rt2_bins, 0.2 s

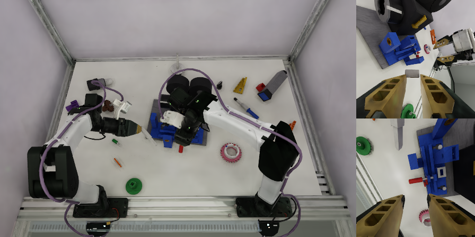R 235 -9 142, 4 23 -97, 94 -35 -5, 40. L 263 166 144, 11 -85 -51, -47 -49 73, 25. Camera -159 -4 966, 49 2 -87, 0 -100 -2

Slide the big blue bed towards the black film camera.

0 133 142 120 116 128 139 147 132 139 116 113 118 133 255
